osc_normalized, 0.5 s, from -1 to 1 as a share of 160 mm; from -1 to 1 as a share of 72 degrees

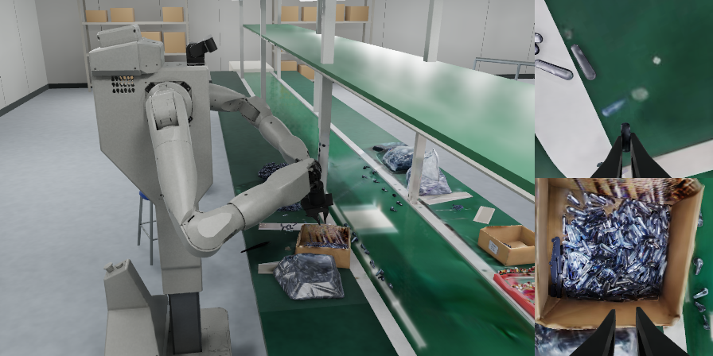R 512 -251 152, 25 16 -95, 96 -20 22, 16. L 541 66 36, 3 -1 -100, 43 90 1, 7. Camera 111 -1745 875, 13 93 -34, 99 -14 0

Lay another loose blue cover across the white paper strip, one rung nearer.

[0.000, 0.000, 0.000, 0.000, 0.000, 0.000, 0.66, 0.077, -0.129, -0.005, 0.000, -0.002, 0.652, 0.94]
